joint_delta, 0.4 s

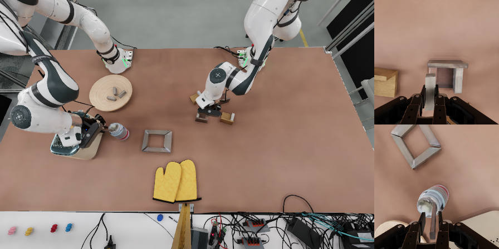R joints 132 -36 -116 -101 -23 107 -32, 578 -422 199, -21 13 -97, 81 -54 -24, 27. L joints -44 20 2 -124 1 144 -31, 423 152 81, 0 0 -100, -20 -98 0, 17. Camera 828 28 931, -35 -1 -94, 0 100 -1

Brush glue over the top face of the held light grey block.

R498508510532510464492517 L504548500511498536506483
